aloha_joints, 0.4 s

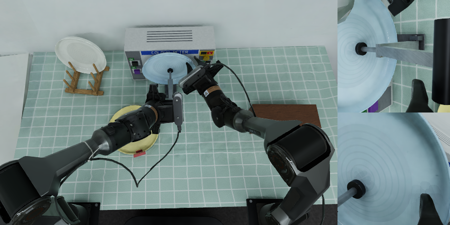R joints 30 108 -52 13 -42 -42, 462 -70 169, 92 35 -19, 40 -77 49, 25. L joints -48 93 -60 38 29 16, 325 30 152, 60 -24 -76, -79 -1 -62, 39. Camera 3 -5 858, 38 2 -92, 0 -100 -2
[-0.838, 1.617, -1.052, 0.656, 0.514, 0.272, 0.39, 0.519, 1.889, -0.905, 0.229, -0.738, -0.739, 0.25]

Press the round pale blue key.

[-0.846, 1.536, -1.036, 0.600, 0.559, 0.324, 0.39, 0.532, 1.822, -0.799, 0.238, -0.769, -0.720, 0.26]
